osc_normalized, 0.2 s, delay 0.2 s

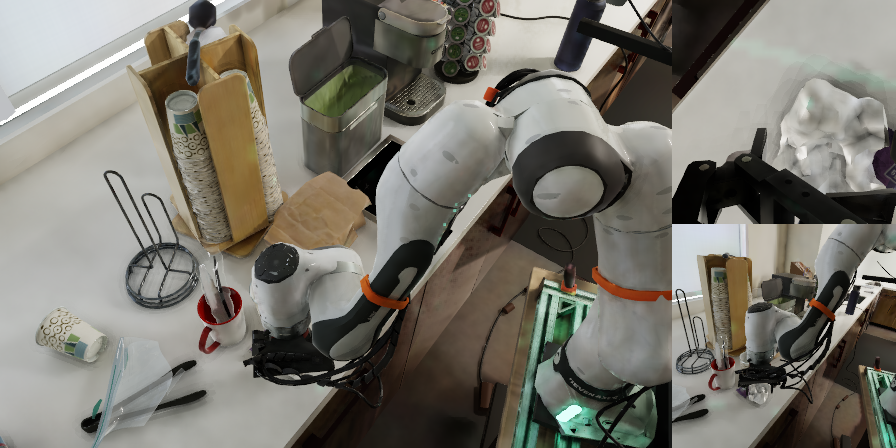R 523 150 32, -1 -1 -100, 90 44 -1, 88. Camera 278 530 1026, 23 -57 -79, -93 -38 0

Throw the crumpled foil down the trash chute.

[0.002, 0.000, 0.002, 0.000, 0.000, 0.000, -1.00]
